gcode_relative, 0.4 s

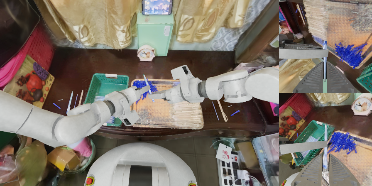R 531 -37 142, 23 66 -72, 57 -69 -45, 20. L 560 -9 160, 66 -53 -53, 2 72 -69, 7. Camera 241 -4 722, 46 5 -89, 6 -100 -2

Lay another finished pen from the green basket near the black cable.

T1 G91 G1 X0.7 Y-0.1 Z-0.2 A0.0 B0.3 C0.1 S7.6
T2 G91 G1 X0.1 Y0.1 Z-0.2 A0.0 B0.0 C0.0 S3.2
